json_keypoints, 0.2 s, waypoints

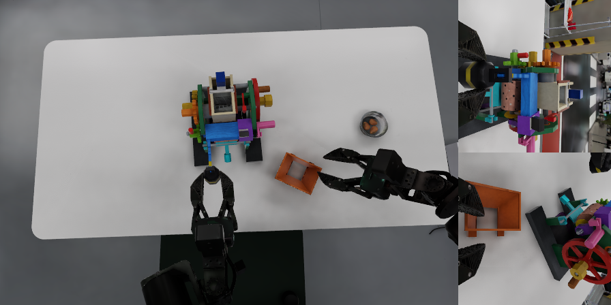R 374 -244 93, 31 64 -70, 90 -44 -1, 38. L 351 38 152, 90 5 -44, 6 -100 1, 36. Camera 284 -8 867, 17 1 -99, -3 -100 -1
{"right": {"points": [337.0, -320.4, 177.6, 348.1, -230.7, 93.4, 400.4, -256.6, 93.0]}, "left": {"points": [243.2, 31.5, 205.1, 352.4, 10.0, 152.3, 349.0, 65.7, 152.0]}}

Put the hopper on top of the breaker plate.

{"right": {"points": [338.3, -315.6, 170.1, 350.0, -226.0, 86.0, 401.4, -251.4, 85.6]}, "left": {"points": [243.1, 31.4, 205.2, 351.9, 16.0, 152.3, 349.2, 59.4, 152.0]}}
